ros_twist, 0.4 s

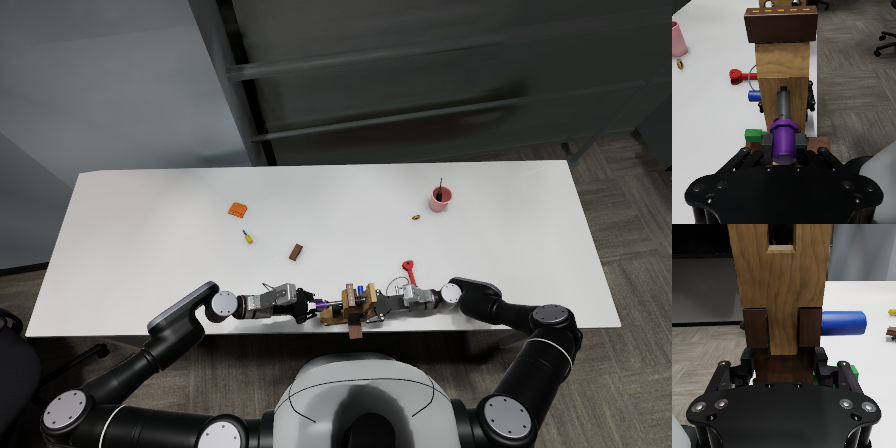R 304 -32 74, -7 100 0, 100 7 -2, 48. L 294 88 167, 9 -87 -49, -100 -8 -4, 17. Camera 59 29 1159, 43 0 -90, -5 -100 -2

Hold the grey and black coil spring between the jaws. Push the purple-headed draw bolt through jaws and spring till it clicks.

right_twist: {linear: {x: 0.000, y: 0.000, z: 0.000}, angular: {x: 0.00, y: 0.00, z: 0.00}}
right_gripper: {position: 0.005}
left_twist: {linear: {x: 0.000, y: -0.020, z: 0.000}, angular: {x: 0.00, y: 0.00, z: 0.00}}
left_gripper: {position: 0.000}
